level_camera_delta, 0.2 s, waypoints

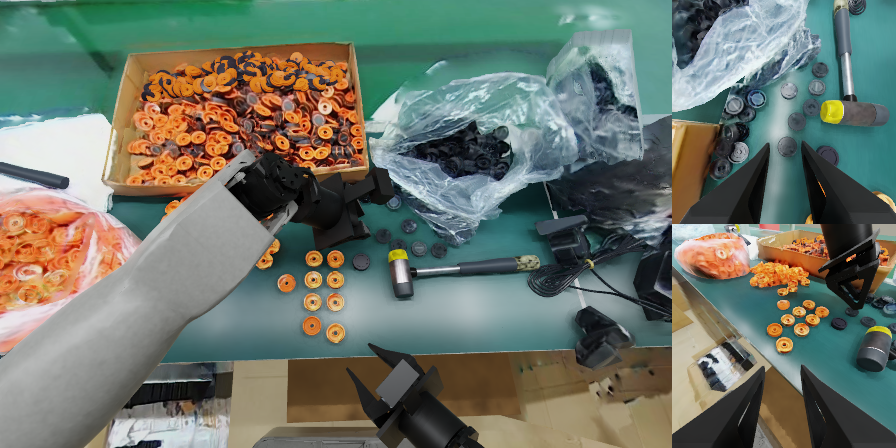R 41 508 12, -62 49 61, 71 1 71, 42. L 43 514 226, 61 79 11, 17 0 -98, 38. Camera 547, 0 92 40, 100 0 0

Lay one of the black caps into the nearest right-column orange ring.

R500500500501500500499 L502506499500500500501
